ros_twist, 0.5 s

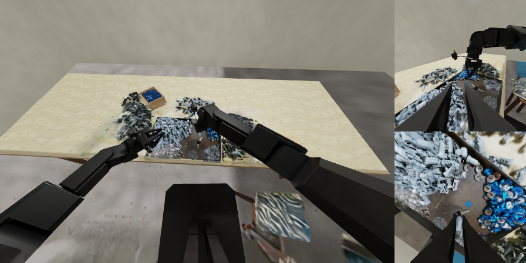R 528 16 78, 2 24 -97, 50 -84 -20, 11. L 471 193 165, 57 -82 2, -82 -57 -2, 23. Base. Camera 216 24 614, 50 0 -87, -1 -100 0

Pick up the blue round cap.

right_twist: {linear: {x: 0.003, y: 0.036, z: -0.078}, angular: {x: -0.40, y: 0.02, z: 0.26}}
right_gripper: {position: 0.000}
left_twist: {linear: {x: 0.000, y: 0.000, z: -0.005}, angular: {x: 0.00, y: 0.01, z: 0.01}}
left_gripper: {position: 0.025}
cmd_vel: {linear: {x: 0.000, y: 0.000}, angular: {z: 0.000}}
